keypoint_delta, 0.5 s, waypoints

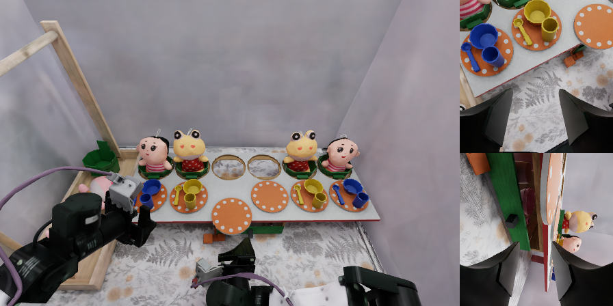R 62 696 286, -10 27 96, 6 -96 28, 41. L -214 553 299, 39 50 77, 90 -1 -44, 63. Camera 810, 2 71 70, 100 -3 0

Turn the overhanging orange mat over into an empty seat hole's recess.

R490517510486447520482452494 L500500500504500498496500502
